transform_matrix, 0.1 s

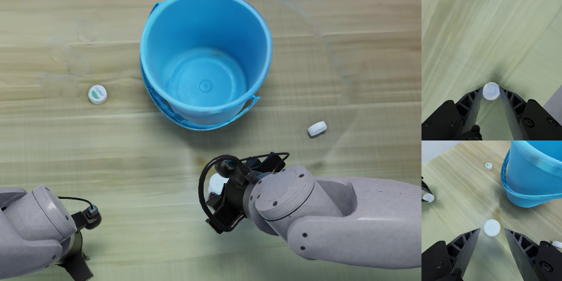R 291 -28 119, 37 31 -88, 64 -77 0, 44. L 226 235 33, 0 0 -100, -86 -50 0, 31. Camera 100 15 1097, 26 -3 -97, -12 -99 0
right matrix: 0.677 0.637 0.369 0.291 0.557 -0.771 0.309 -0.028 0.481 -0.004 -0.877 0.119; gripper: 0.044
left matrix: 0.502 -0.865 0.003 0.226 -0.865 -0.502 0.004 0.235 -0.002 -0.004 -1.000 0.033; gripper: 0.031

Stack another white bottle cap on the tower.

right matrix: 0.705 0.614 0.353 0.296 0.550 -0.789 0.274 -0.040 0.447 0.001 -0.895 0.134; gripper: 0.045
left matrix: 0.531 -0.848 0.001 0.229 -0.848 -0.531 -0.004 0.218 0.005 0.001 -1.000 0.058; gripper: 0.024
